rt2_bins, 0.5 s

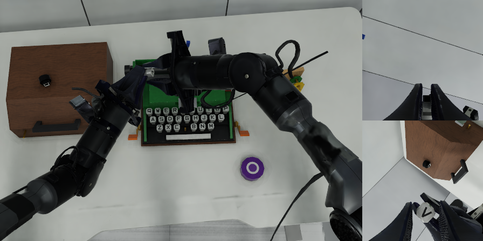R 380 12 293, 36 73 -59, -79 -10 -61, 24. L 385 41 280, 84 -53 7, 12 32 94, 8. Camera 23 -17 946, 37 -2 -93, -7 -100 0

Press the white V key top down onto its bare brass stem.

0 128 128 128 127 129 128 232 128 128 128 128 128 128 255
